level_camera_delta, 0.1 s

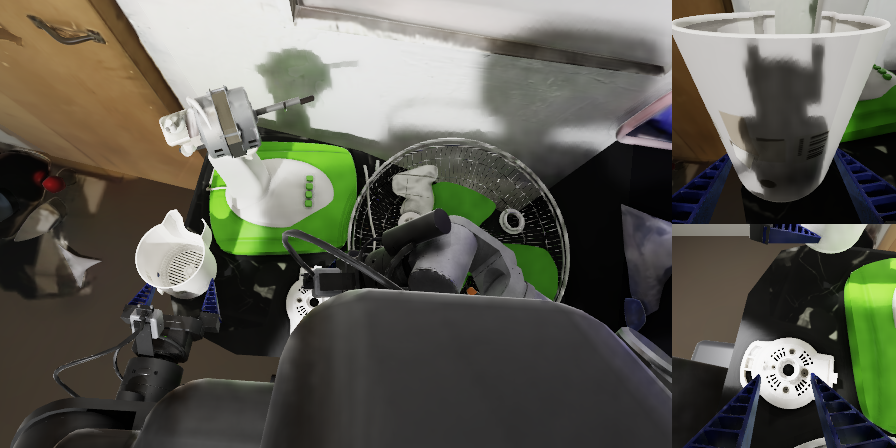R -25 820 66, -67 73 -14, -11 9 99, 51. L -281 833 97, 9 32 94, 99 2 -10, 100. Camera 930, 0 97 24, 100 0 0

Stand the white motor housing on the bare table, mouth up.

R500500500500500500501 L532525473504503496459
